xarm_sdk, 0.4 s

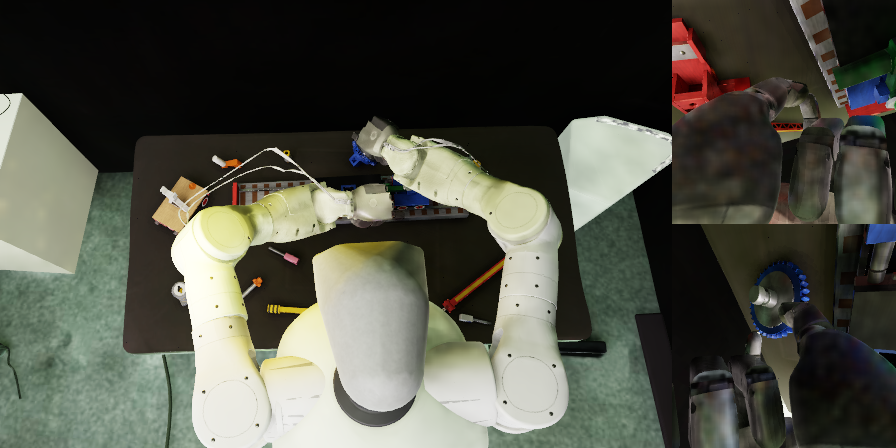R 619 -64 95, 34 -2 -94, -80 -54 -27, 31, tips -33 -76 200, -29 -112 199, -15 -76 99, 4 -80 92, 22 -87 79. L 420 -93 78, 7 -34 -94, 24 -91 35, 0, tips -26 100 185, -28 105 185, -12 79 97, 5 80 91, 24 86 80. Camera 3 52 1301, 32 -1 -95, -7 -100 -1
right.set_servo_cartesian([618.9, -63.7, 95.2, -163.7, -11.6, -59.2])
right.set_gripper_position(282)
right.move_thumb(-32.5, -76.0, 200.0)
right.move_index(-28.6, -112.4, 199.1)
right.move_middle(-15.4, -75.6, 99.5)
right.move_ring(3.7, -80.2, 92.2)
right.move_little(22.1, -87.1, 79.0)
left.set_servo_cartesian([420.0, -93.1, 78.1, 159.6, 1.0, 14.6])
left.set_gripper_position(0)
left.move_thumb(-26.0, 100.0, 185.1)
left.move_index(-27.5, 104.5, 185.0)
left.move_middle(-12.2, 79.1, 97.4)
left.move_ring(5.3, 80.3, 91.2)
left.move_little(24.5, 85.6, 80.4)

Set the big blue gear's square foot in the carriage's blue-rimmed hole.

right.set_servo_cartesian([622.4, -62.6, 90.1, -163.9, -15.0, -57.3])
right.set_gripper_position(304)
right.move_thumb(-32.5, -76.1, 199.9)
right.move_index(-28.5, -112.2, 199.0)
left.set_servo_cartesian([420.1, -93.1, 78.1, 159.6, 1.0, 14.6])
left.move_index(-27.5, 104.5, 184.9)
